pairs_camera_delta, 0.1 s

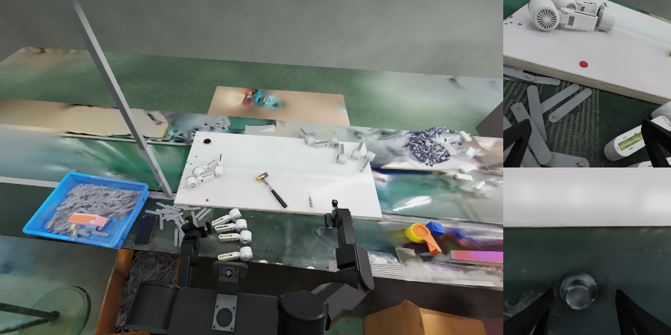R 434 309 1255, 1 50 87, 100 6 -5, 55. L -262 276 1194, 9 -48 87, 96 -18 -20, 99. Camera 1167, 2 -62 -78

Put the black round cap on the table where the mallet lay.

R: position x=-4 y=+6 z=+8 rotation rx=-0.6 ry=+0.0 rz=-0.2 grip=+1 | L: position x=-1 y=+1 z=+2 grip=-1
